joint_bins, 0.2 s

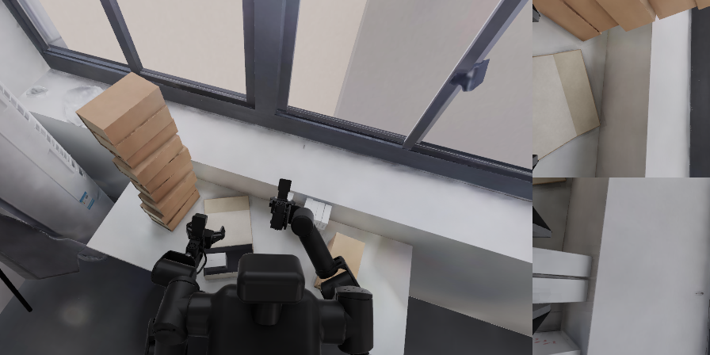R joints -24 -8 29 -108 -79 53 -87, 495 -59 188, 66 -11 -74, -15 -99 1, 62. L joints 21 13 11 -161 23 80 6, 359 235 221, 81 -9 -58, -13 -99 -4, 107. Camera -84 15 1325, 52 0 -85, 5 -100 3

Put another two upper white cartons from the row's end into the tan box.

122 124 135 134 126 108 122 150 128 128 128 128 128 128 128 255
